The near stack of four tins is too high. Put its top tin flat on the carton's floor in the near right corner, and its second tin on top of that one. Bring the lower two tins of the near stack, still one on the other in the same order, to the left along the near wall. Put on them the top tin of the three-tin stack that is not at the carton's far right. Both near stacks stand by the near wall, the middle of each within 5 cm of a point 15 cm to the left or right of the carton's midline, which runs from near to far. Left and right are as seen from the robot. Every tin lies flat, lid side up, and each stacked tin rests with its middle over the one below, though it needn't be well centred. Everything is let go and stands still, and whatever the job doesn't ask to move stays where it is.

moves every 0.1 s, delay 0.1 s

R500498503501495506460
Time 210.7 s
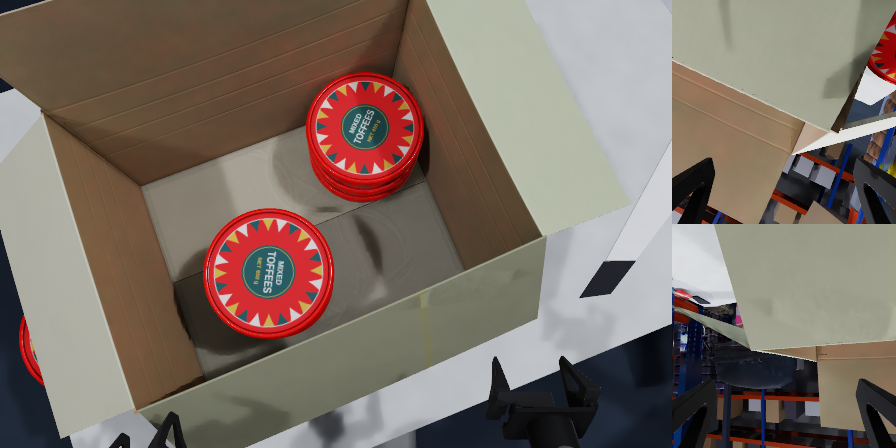C580 R568709242499562579400498500089e607731156 L439710221498562578417542464089e428725112

R500495507503490513460
R502493509505489516460
R500491508505490516460 Le503492495
R498491509505489515462 Le504491494
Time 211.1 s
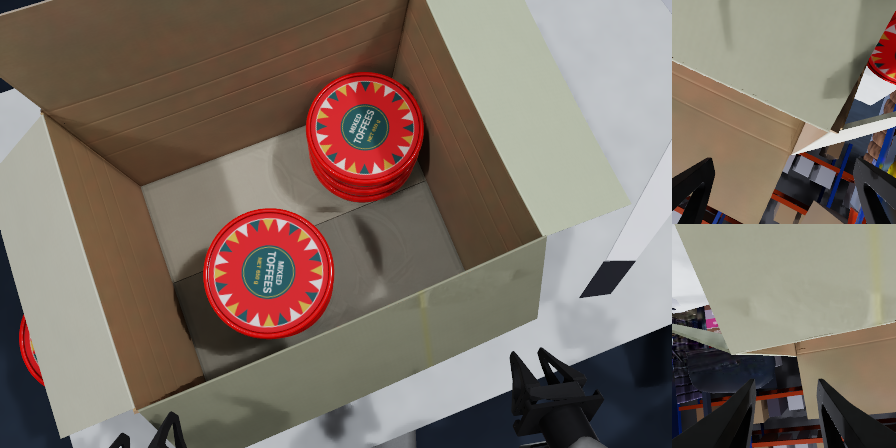C580 R567709245475557578404478485022e607735158 L439710221498562578417542464089e428725112

R497491511505489515478
R494490512505489515500
R493489513505488515500
R489490515505487514500e500507516
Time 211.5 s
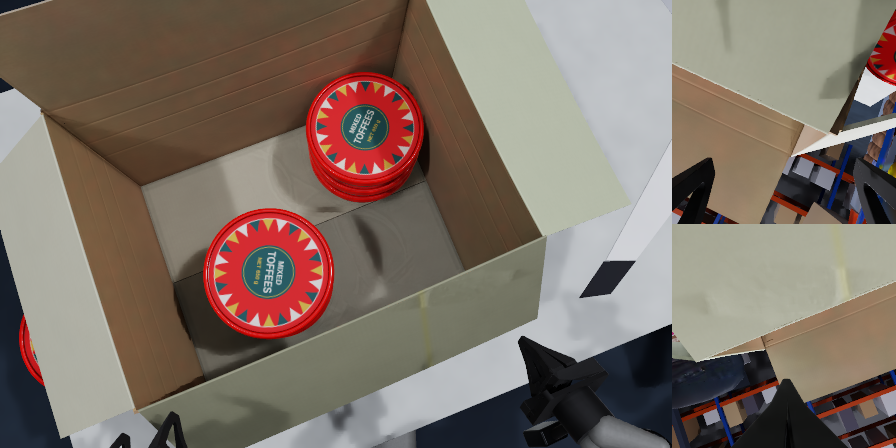C580 R565708249453547575413461470000e606739162 L439711221498563578417542464089e429723111

R487490517505488514500e499506517
R483490520505487514500
R479489522505487514500
R474486522505486511500
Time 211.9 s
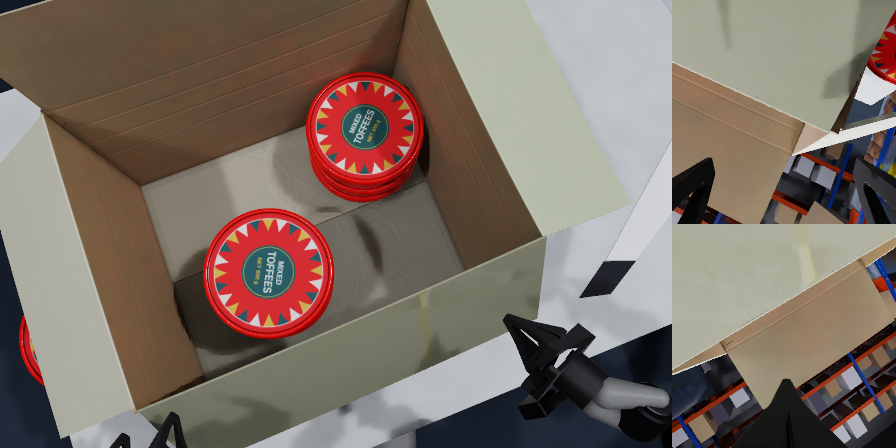C580 R559706257432533565430446454000e605742171 L439711221498562578416542465089e429723111

R473486522505486509500
R480487516504490506500e502492520
R480487516503491505500e504486518
R475491520501490503500
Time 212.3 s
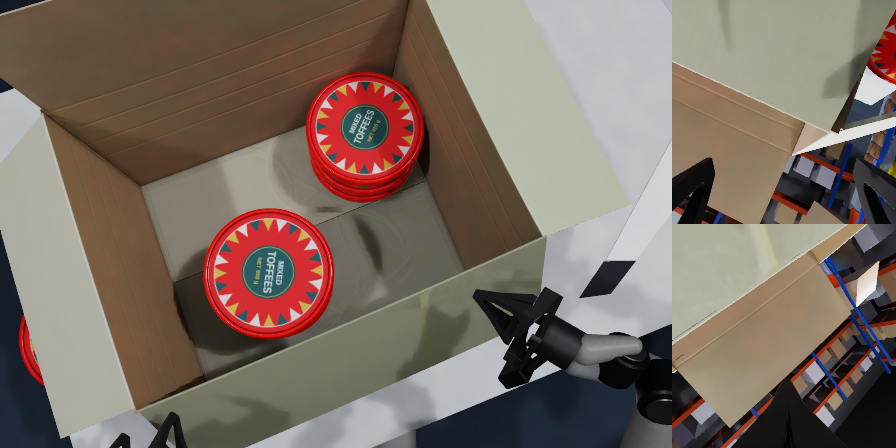C580 R548703265418521553446441440000e605742182 L439711221498562578417542464089e429723110

R471492521500488503500 Le502496497
R472487519500488501500 Le502496497
R471488519499489498500
R473488517499489497500
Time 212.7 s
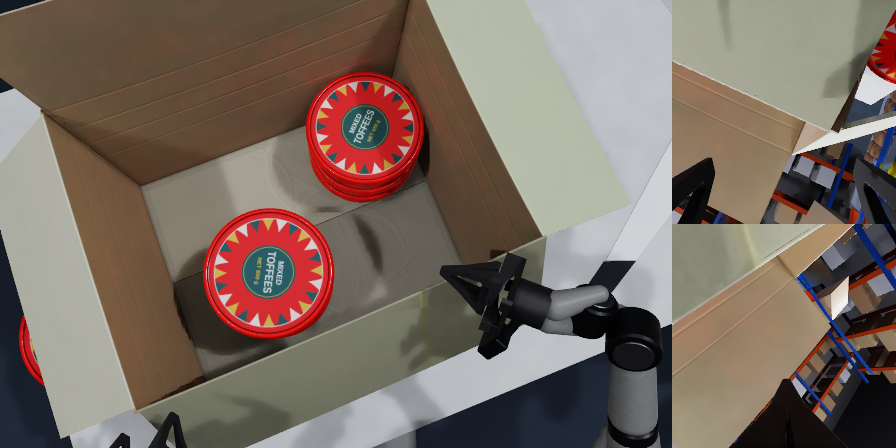C580 R536704273410521537458437435000e605733194 L439710221498562578417542464089e429722110

R472489516496489495500
R469492515493488492500
R480490509497493494500
R482489507496495494500 L497494509495503498500
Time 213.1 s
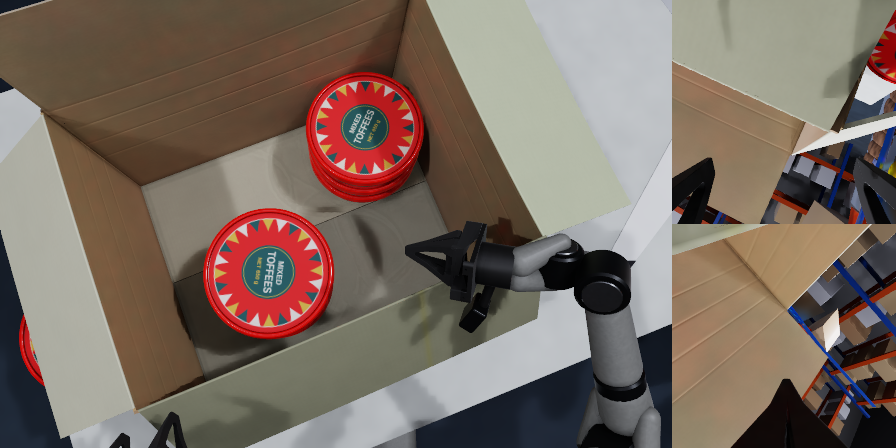C580 R524702280407532520463434434000e599719209 L439710221498562578417542464089e427718111

R478499508490494490500 L495488518491506496500
R473504508488494487500 L496489527489506496500
R475496505490495488500 L504496531489507496500
R478499503490497487500 L509502534489507496500
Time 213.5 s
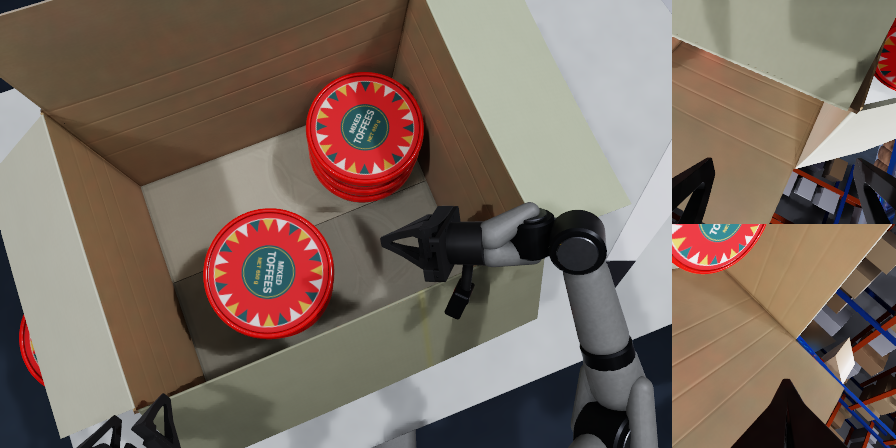C580 R517706282412547507458430443000e594707216 L438707229507570571417543465089e421703116

R480503502490498487500 L509505535489506496500
R486498500495498492500 L509507522492504498500
R487498500495500492500e481465502 L508509522493503498500
R486506498491501488500e474458501 L509510528492503497500
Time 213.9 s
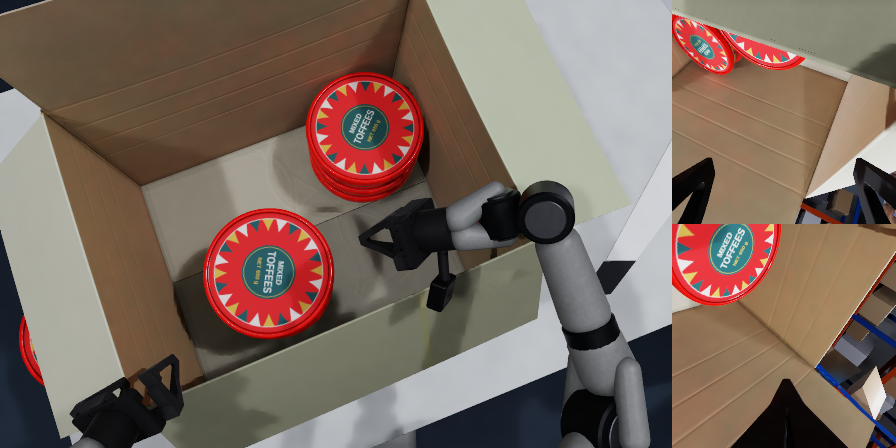C580 R510709283420560498448430452000e585693221 L440708240514577562417543466089e416683128

R488500500495501491500 L506510523493502498500
R486495499497502492500 L507511522493503499500
R487507498493504488500 L506511528493503498500
R490507500495503490500 L506512523494502499500
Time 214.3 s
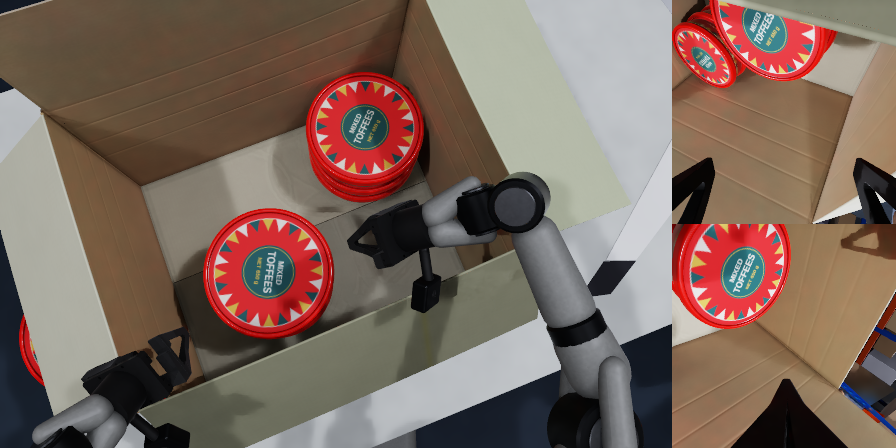C580 R507713282430571493436433462000e576681221 L442712250518582554417542464089e416672139

R486503500497503491500 L507515521494502499500
R486509499495506488500 L505515527493502499500
R489509501497505489500 L505513522494502499500
R485506503500505490500 L507518519493503499500
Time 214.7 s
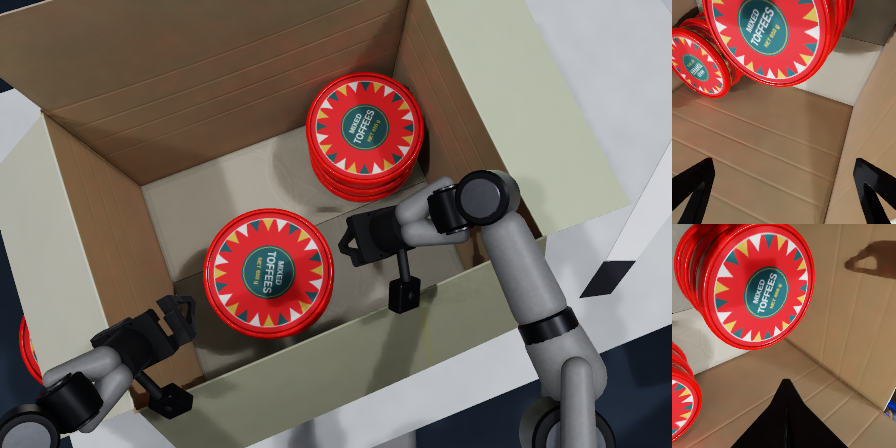C580 R502720281443581489423443473000e563672220 L443719261520587545416539461089e416665156

R485511506499509488500 L505520523493503498500
R490511504499507490500 L506517519494503499500
R486511505501506491500 L507522514493503499500
R487517510501510489500 L507524518493504499500
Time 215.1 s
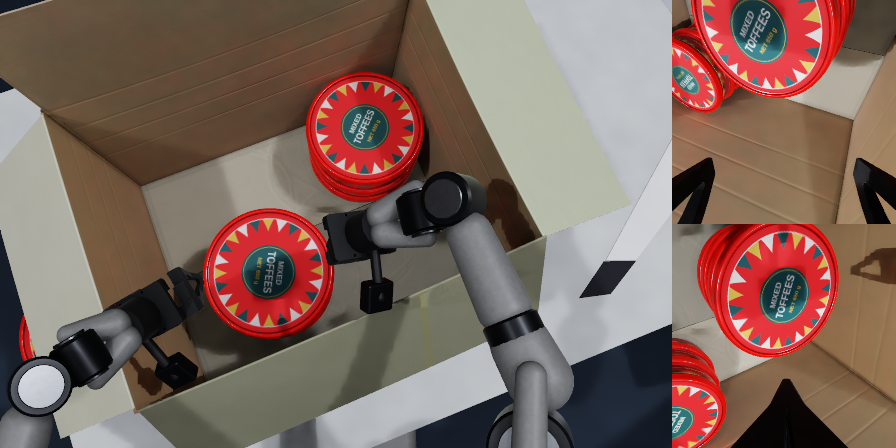C580 R499724283452588493414452482000e554668220 L443725267521590539416537461089e417663167

R490515508500508491500 L506519515495503499500
R488516507500507492500 L508527506493504500500
R490522512500511489500 L507530506493505500500
R493518508500508491500e494504503 L507523505495504500500
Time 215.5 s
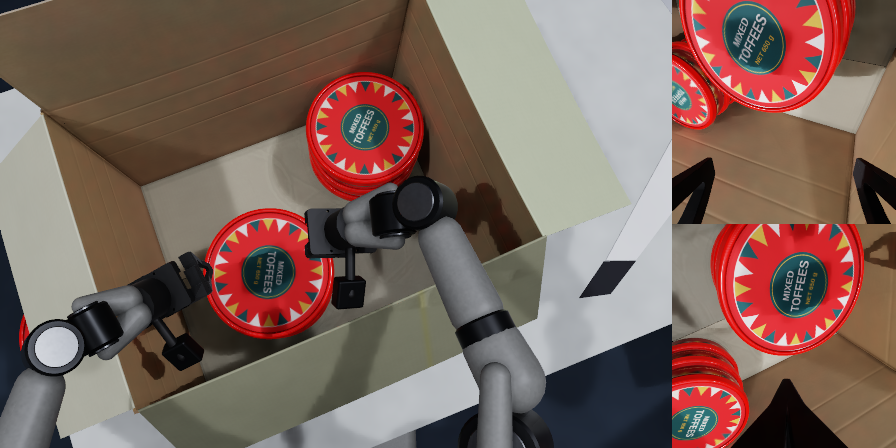C580 R495732286464593498407464494000e547668220 L445733272523592531415535461089e417664178

R490521503500507492500e497503503 L508526500495504500500
R495529505500510490500 L507527501495504500500
R498530503499508491500 L506526501494504500500
R493529499500506493500 L506525498494504500500
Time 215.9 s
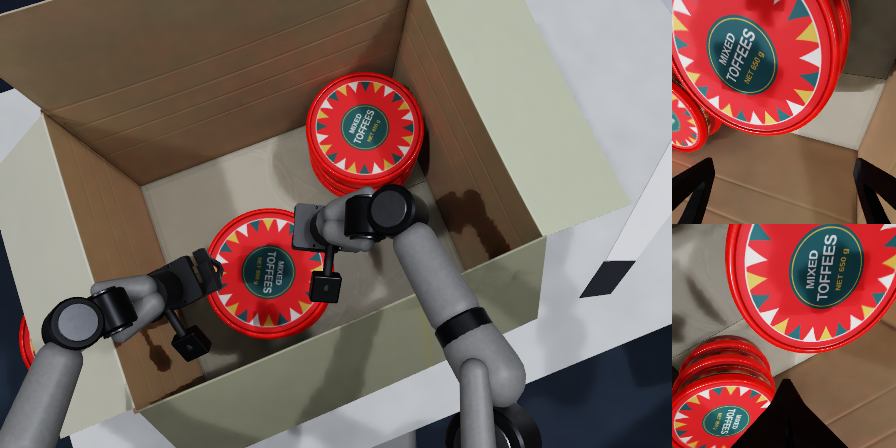C580 R493741289477597503403477507000e544670220 L447744273524594524413532462089e418667185

R496533499501507491500 L507523499496504499500
R499535497501506490500 L507523499496504499500
R496521497500504494500e499506504 L504518498496503500500
R498519497500503495500e502506504 L504513498497502499500
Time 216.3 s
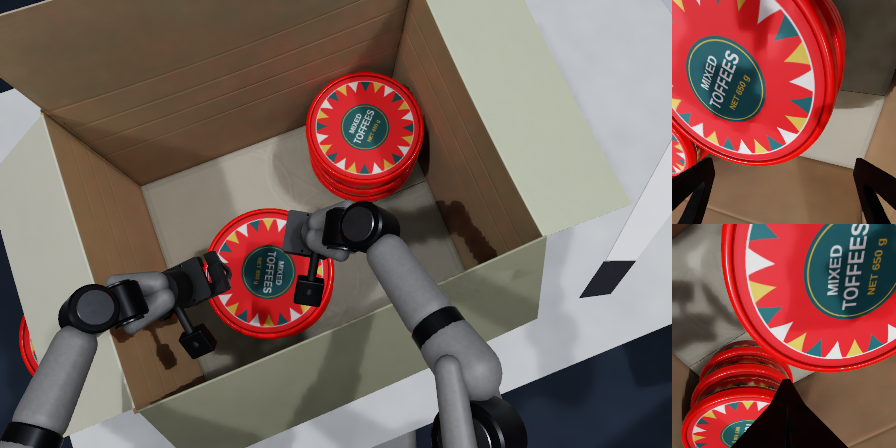C580 R492754289489599505402489516000e541672221 L448753272525595517412530463089e418670191

R501518500502503496500 L504511499498502499500
R502518500502502496500 L503511499498502499500
R501516499501502497500 L503511498498502499500
R498512498501501498500 L503508499498502499500
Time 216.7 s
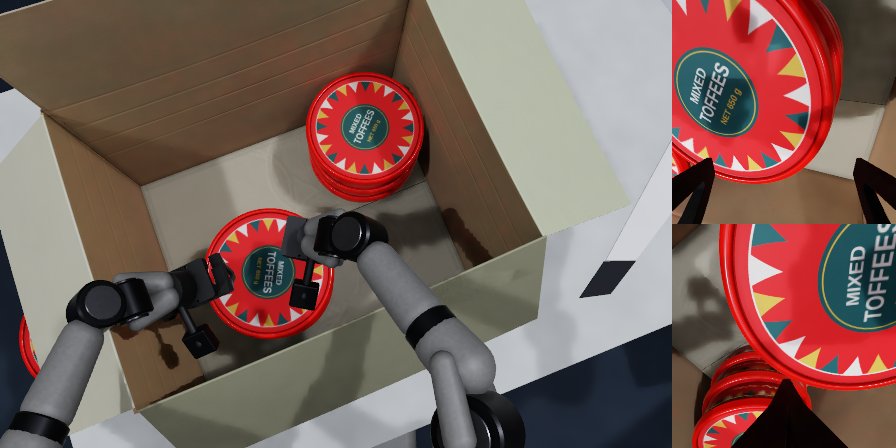C580 R493760289495600507402494520000e541673223 L449758272526596514412529464089e418672194

R499510498501501498500 L503506500
R499508499 L503504500
R499508500501501498500 L503504500499502500500
R500508500 L502504500
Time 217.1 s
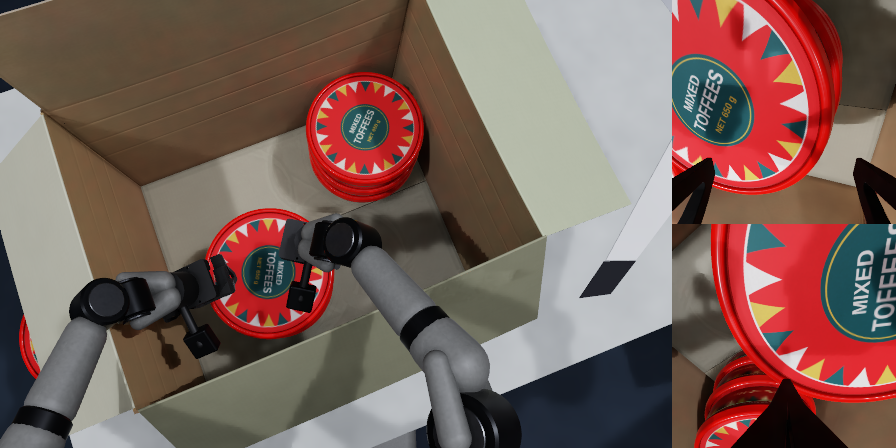C580 R493764289498600508403496522000e540674223 L449761271527596512411529464089e418673195

R499508499 L503504500
R500507499501501498500 L502504499499501499500
R500506499 L503503500
R499503499 L502501500
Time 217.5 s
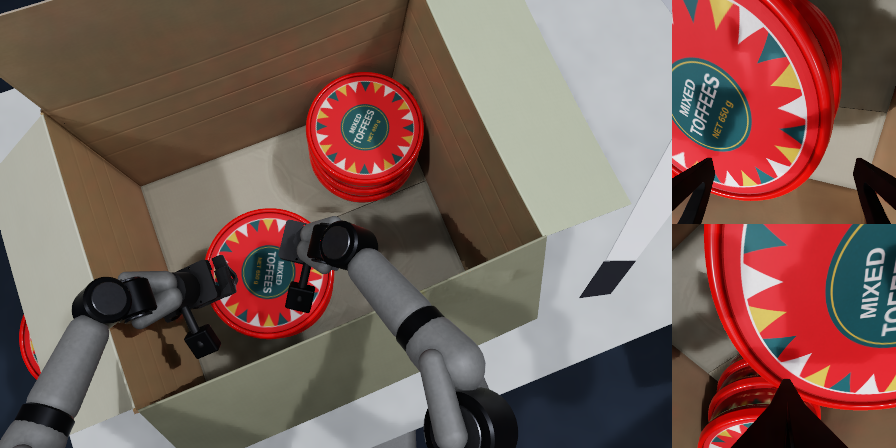C580 R493766288500600508403498523000e540675223 L449762271527596511411529465089e418674196

L502499501
L502499501
L502499501
L502500500
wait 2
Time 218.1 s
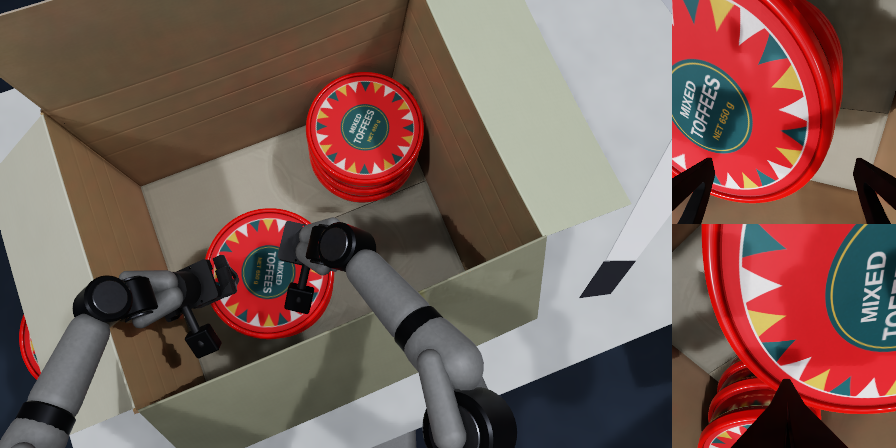C580 R493766288500600509403498523000e539675223 L450762271527596511411529465089e418674196

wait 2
R503500501 L501515500
R507501502 L502530499
R510501503 L502540497
R507501503 L502525497
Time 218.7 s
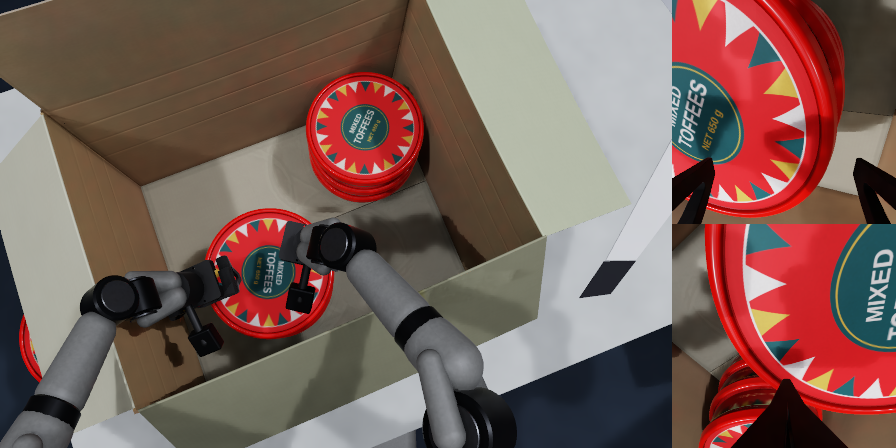C580 R494767288501600509403499523000e540675223 L450771272527595511411530466089e418677199

R510501504 L513508502501500495500
R512502504 L524498509503500491500
R517502507 L531495513504500490500
R517502507 L533498510504500489500
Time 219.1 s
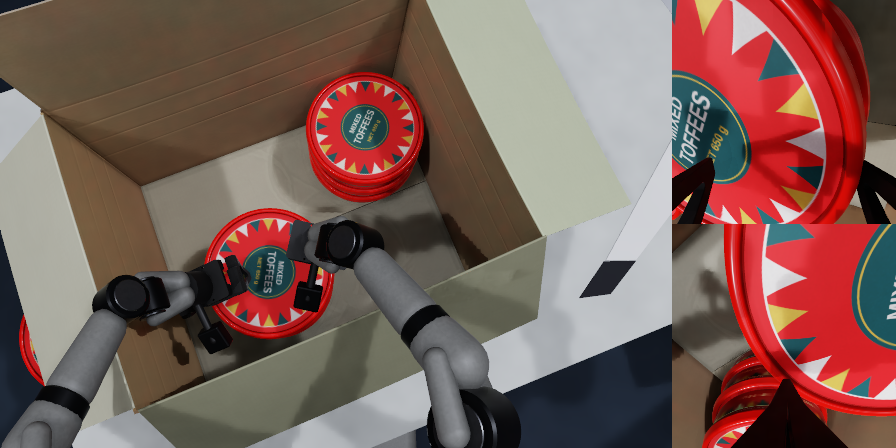C580 R497768289501600509402499522000e541676224 L455772274534593513413536466089e418680201

R516502506 L538496510504500488500
R516502506 L539496509504501488500
R516501506 L530497506502501491500
R517501506 L520498503501500495500
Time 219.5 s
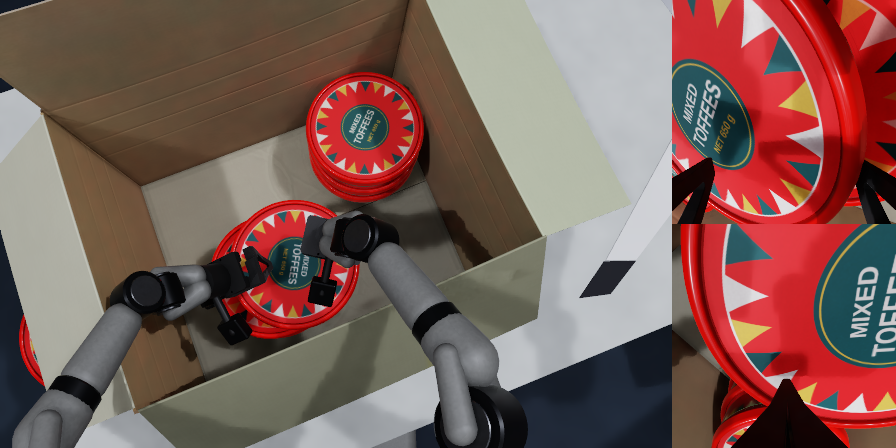C580 R503769291501600509403499522000e543677224 L466771278546587518419550469089e418682204

R516502506e512505503 L504495499
R516503506e512506503 L494491495
R510509503 L493479495502500494500
R503516500 L491469497503499491500
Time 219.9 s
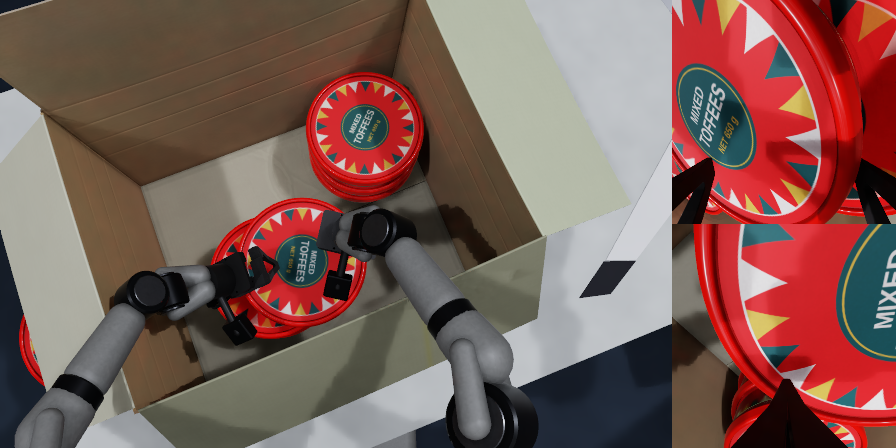C580 R509771294501600509403499523000e547678225 L467770277550585518421553469089e418683203

R500512500 L494477500503499494500
R503510500 L495481499503500494500
R507512500 L498480497503500493500
R510515499 L496480497502500494500
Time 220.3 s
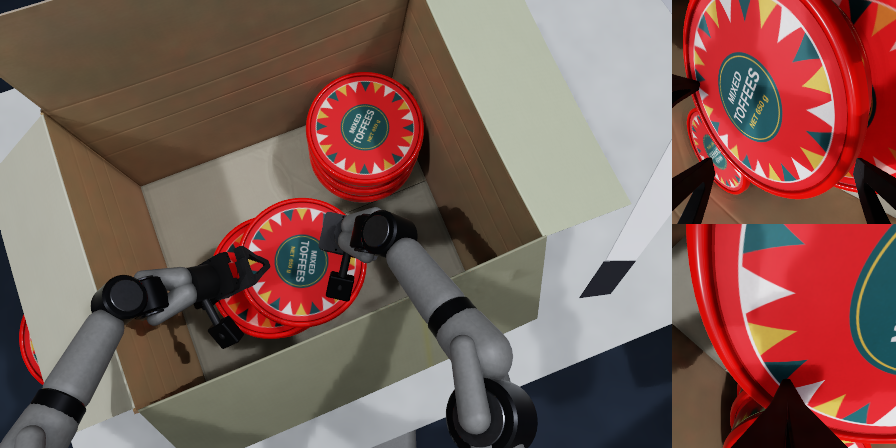C580 R509774294500600509403498522000e547680226 L466760277558578522427562472089e416680199

R508513498 L495488497501500496500
R507513498500500500500 L498492501
R508515498 L499497500
R507515497
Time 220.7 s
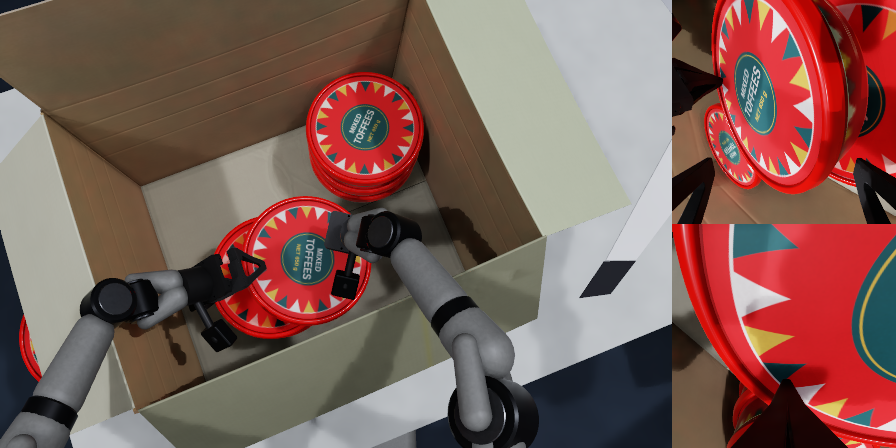C580 R512777295500599512403498523000e548681226 L465757276563575523430567473089e415680197

R505514496 L499499500
R503513496 L498499500
R502512497 L498499500
R501512496e506507503 L498499500
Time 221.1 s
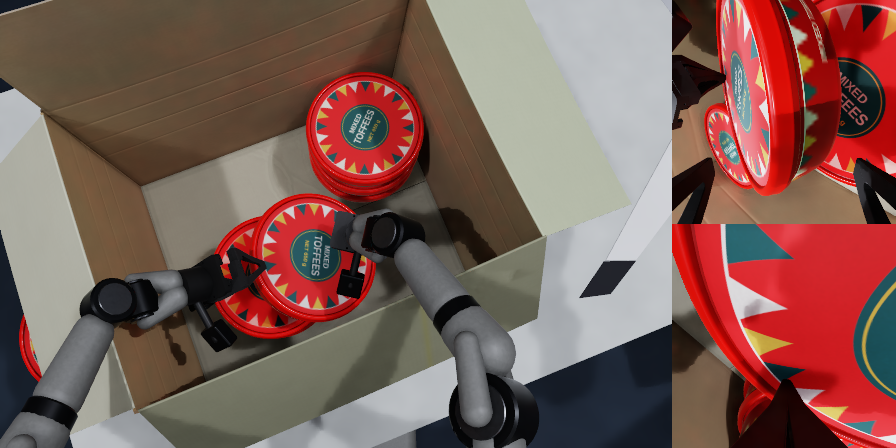C580 R514780296501599512403498523000e549683227 L465757276563575523431567473089e415680197

R500511496499499500500e506507502
R498510495
R497506495
R496504496
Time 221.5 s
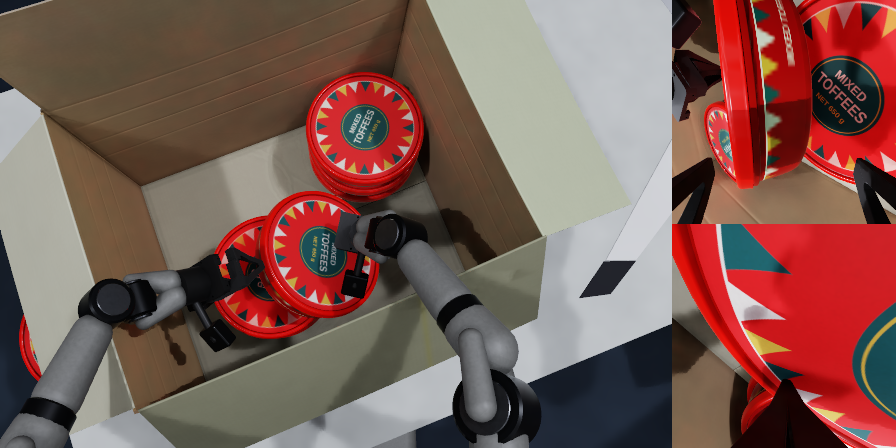C580 R516782296502599512403500523000e550685227 L464756277562575523431566473089e415680197

R495503496
R495503496
R495503496
R495503496
R496502496
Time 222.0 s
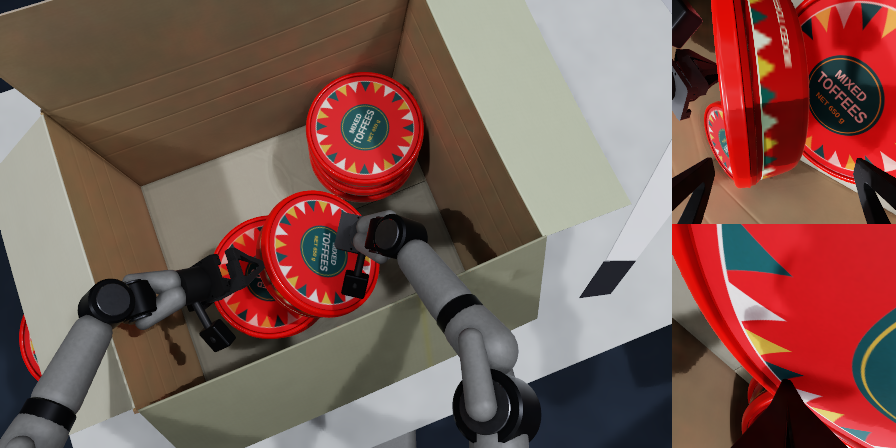C580 R516783296503599512403500523000e550685227 L464756277562575523431566473089e415680197

R496502496
R496502496
R496502497 L512509502501500499500
R496501497 L523519505501499497500
R496501497 L520516503500500497500
R496501497 L521518501
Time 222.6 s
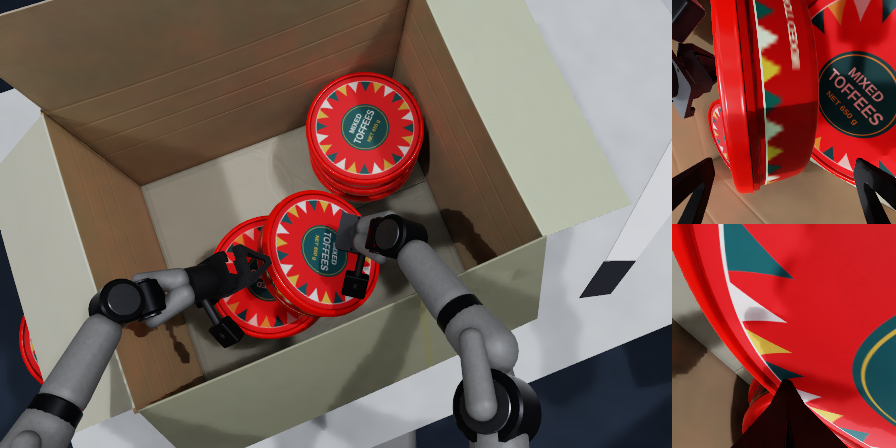C580 R517783296503599512403500523000e550685228 L469759278563573525432568473089e415681199

R496501497 L521517507
R496501497 L526519508
R496501497 L527521507
R496501498 L517511506499500500460
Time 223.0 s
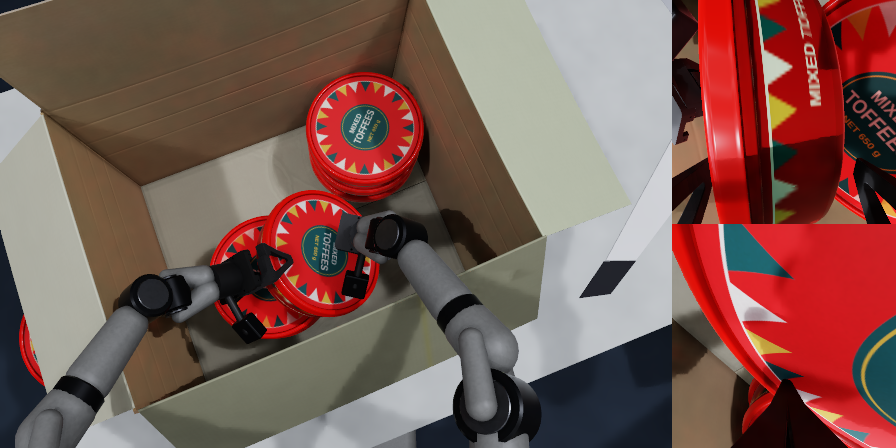C580 R517783296503599512403500523000e550685228 L479766280565572524433569474089e417685204

R496501497 L507503504500500500460
R496501497 L502497504500499500460
R497499499 L503493505500499500460
R501489501499500501500 L505491505500499500460
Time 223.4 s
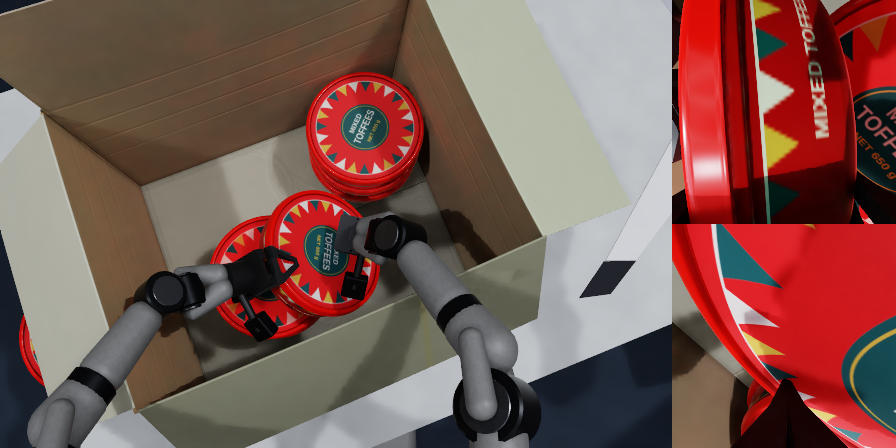C580 R516784295502599511403500523000e550685228 L481767280565573523432569474062e418687206

R505479502497500501500 L506489506501499500460
R510467506 L505488506
R516460512503502499500 L504487506
R518458513504502499500 L504486506
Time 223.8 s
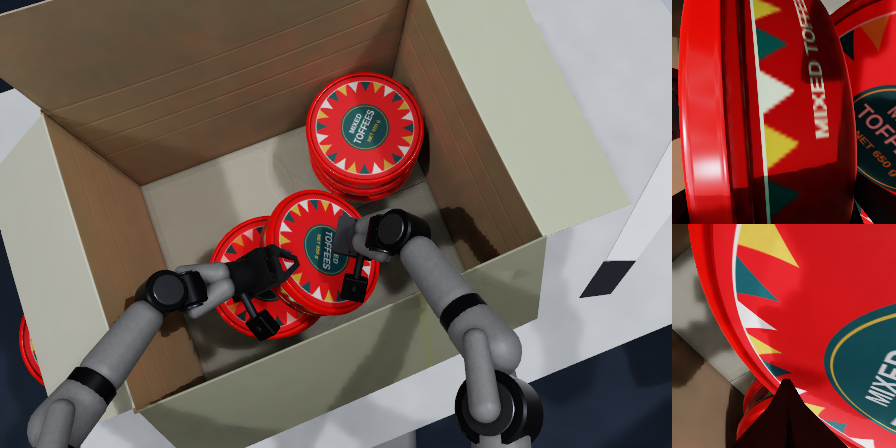C580 R516776294500600506402498522000e551683227 L481767281563575523430567473062e419686206

R515458511504501499500e513482491 L504484506
R513459510504501499500e513484491 L504481506501499497490
R515462510505501499500 L505479506502499497490
R514472509504501498500 L505481506502500497490
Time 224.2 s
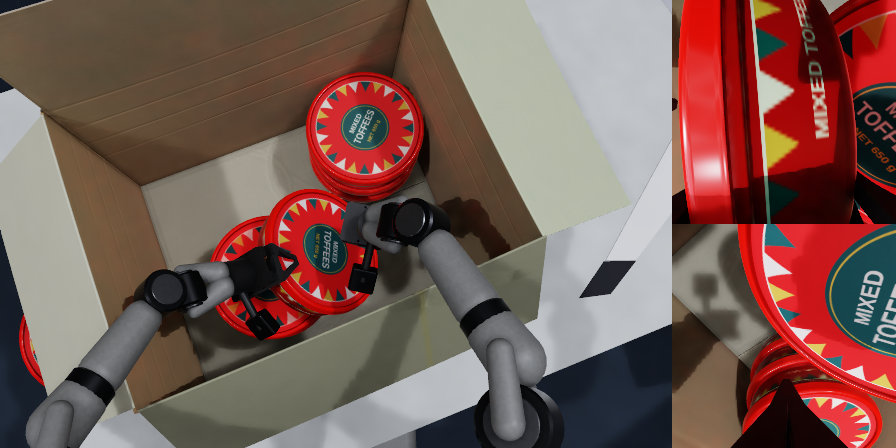C580 R519764296499600509402497522000e555677224 L481766281562575523430566472062e419685206

R511476507504501498500 L506480506502500497490
R508476507504501499500 L506481506502500497490
R508476507504501500500 L505480507502499497490
R508479506503501499500 L506480507502499497490
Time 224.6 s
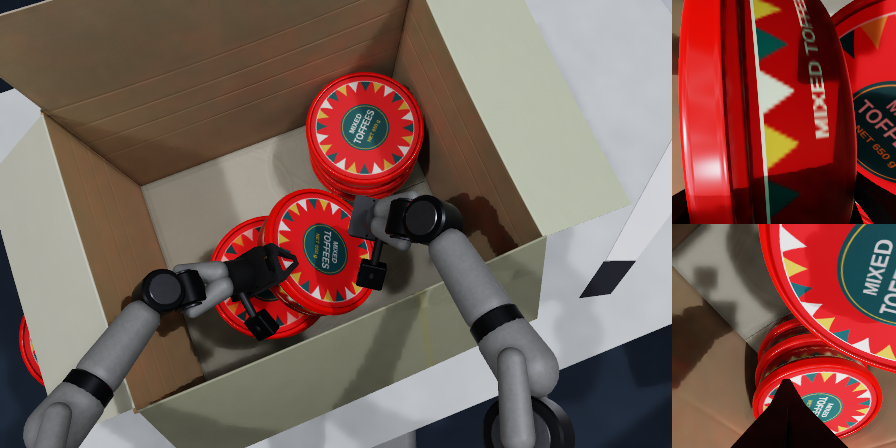C580 R522756298500599513402497522000e556674222 L481764281562575522430566472062e419684205

R507482505 L506481506502500497490
R506483505503501499500 L507482506503500496490
R507485506503501500500e506495496 L507483506502500496490
R508486506503501500500e507496496 L506483507503499496490
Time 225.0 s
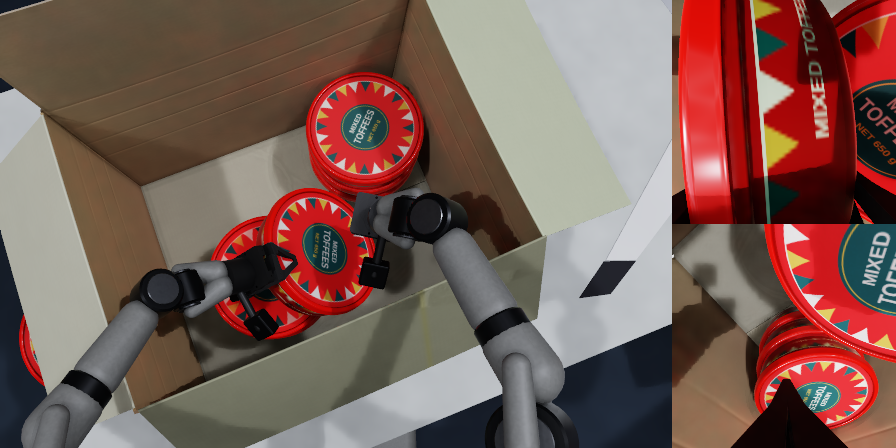C580 R522752298500599514402497521000e556672220 L481763280562576522430565472062e418684205

R507489505 L506482507503499496490
R507491503 L506482507502500497490
R508490503502501498500 L507482507502500497490
R508491504502501498500 L507483507503499497490
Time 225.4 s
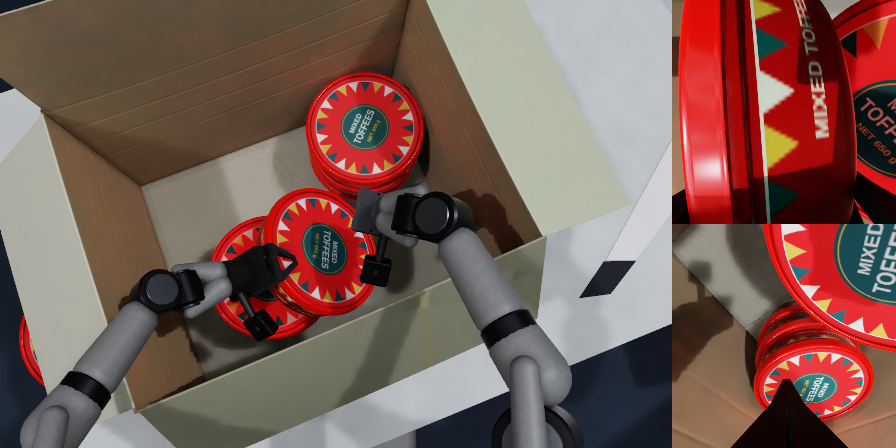C580 R522749299499599515402496521000e557671220 L481762280562576522430566472062e418683205

R507492504 L506484508503499496490
R506494504 L506485507502499496490
R505494503 L506486507502499496490
R506494503 L505488506502500497490
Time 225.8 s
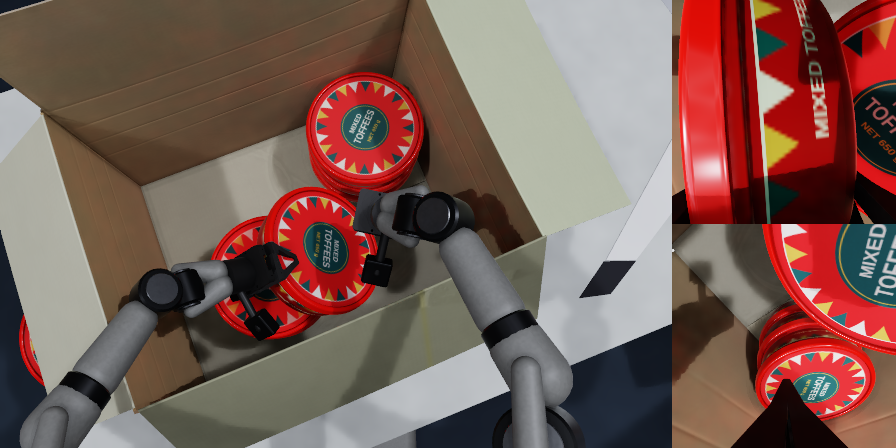C580 R523749299500599516402496521000e558671220 L481760281563575523431567472062e418683205

R505495503 L503492504
R504497502 L502496501
R503498501
hold
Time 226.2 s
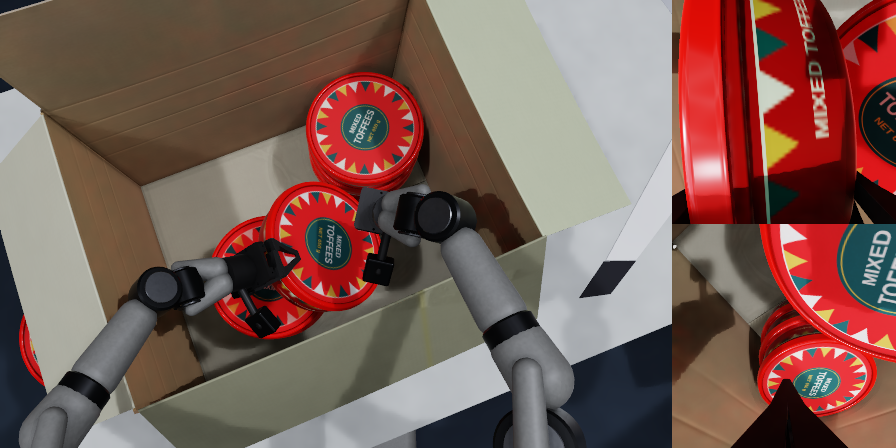C580 R524748300501599517402497522000e558670219 L482758282564573524432568473062e418683204

hold
hold
hold
R508488502503500500500 L509504504499500505490
R516476504505500500500 L519509507497500510490
